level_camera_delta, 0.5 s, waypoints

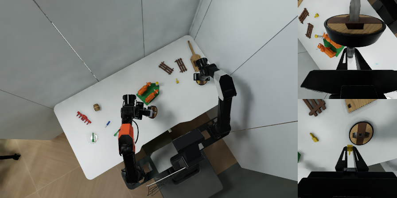R 355 1391 457, -3 100 8, 100 3 -1, 14. L -30 1303 220, 53 83 17, -12 26 -96, 20. Camera 1462, 0 98 22, 100 0 0

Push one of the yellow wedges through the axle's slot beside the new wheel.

R348415386531491537486 L500500500500500500480
